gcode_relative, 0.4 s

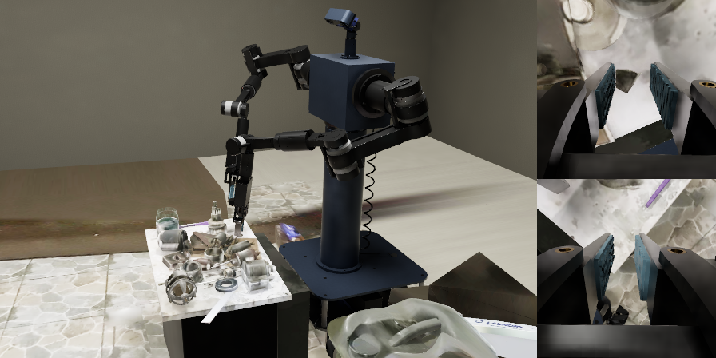R 397 -174 95, 24 26 -94, 59 -80 -7, 18. L 424 -20 22, 11 -6 -99, -50 -87 0, 31. Camera 951 1737 894, -32 -88 -34, -94 34 0

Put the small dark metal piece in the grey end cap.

T1 G91 G1 X0.0 Y0.0 Z0.0 A0.0 B0.0 C0.0 S18.7
T2 G91 G1 X0.3 Y1.2 Z-4.0 A-0.1 B0.2 C0.2 S12.3
